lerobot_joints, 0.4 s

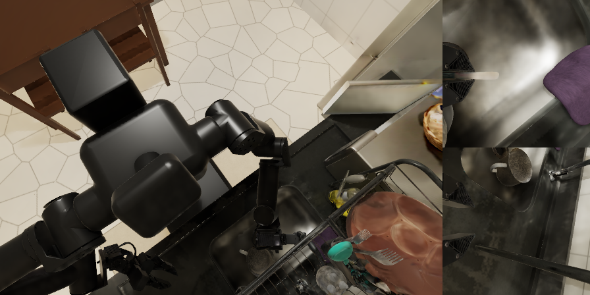R joints 2 -91 67 -141 -51 -9 -38, 253 -205 173, 68 32 -67, 42 -91 0, 36. L joints -14 33 -45 -94 99 -11 76, 412 245 7, 27 25 -93, 82 -57 9, 10. Camera 198 63 1181, -25 17 -95, 57 82 0
{"right_j1.pos": 2.2, "right_j2.pos": -91.0, "right_j3.pos": 67.3, "right_j4.pos": -141.2, "right_j5.pos": -51.0, "right_j6.pos": -9.4, "right_j7.pos": -38.4, "right_grip.pos": 35, "left_j1.pos": -14.4, "left_j2.pos": 32.8, "left_j3.pos": -44.5, "left_j4.pos": -94.3, "left_j5.pos": 99.4, "left_j6.pos": -11.1, "left_j7.pos": 76.4, "left_grip.pos": 10}

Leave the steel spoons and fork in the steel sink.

{"right_j1.pos": 2.2, "right_j2.pos": -91.0, "right_j3.pos": 67.3, "right_j4.pos": -141.2, "right_j5.pos": -51.0, "right_j6.pos": -9.4, "right_j7.pos": -38.4, "right_grip.pos": 35, "left_j1.pos": -8.3, "left_j2.pos": 38.2, "left_j3.pos": -47.9, "left_j4.pos": -94.1, "left_j5.pos": 90.9, "left_j6.pos": -14.4, "left_j7.pos": 69.9, "left_grip.pos": 0}
